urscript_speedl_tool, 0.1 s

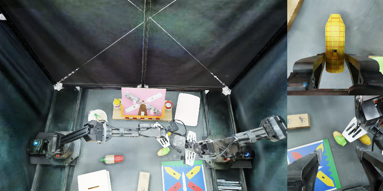R 190 994 182, -53 84 12, 21 0 98, 61. L 147 1212 298, 26 95 15, 48 1 -88, 31. Camera 1244, 2 90 43, 100 -3 0

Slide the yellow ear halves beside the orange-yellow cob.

speedl(in_tool([0.000, 0.000, 0.000, 0.00, 0.00, 0.00]), a=5) # right
rq_move(27) # right
speedl(in_tool([-0.016, 0.000, 0.032, 0.00, 0.00, 0.00]), a=5) # left
rq_move(255) # left
